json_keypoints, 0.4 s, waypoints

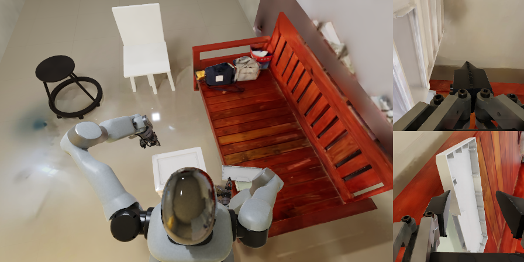R 356 -236 82, 85 -18 -50, 47 -21 86, 53. L 505 226 306, 5 -25 -97, 95 30 -2, 0. Camera -92 -18 1522, 50 1 -86, 3 -100 1
{"right": {"points": [254.9, -214.6, 142.4, 339.3, -228.2, 50.7, 373.4, -243.3, 113.3]}, "left": {"points": [498.1, 256.0, 421.9, 514.2, 228.7, 305.7, 495.1, 222.7, 306.2]}}

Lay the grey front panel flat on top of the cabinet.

{"right": {"points": [219.4, -189.9, 57.6, 330.8, -210.0, 4.1, 341.2, -213.2, 74.9]}}
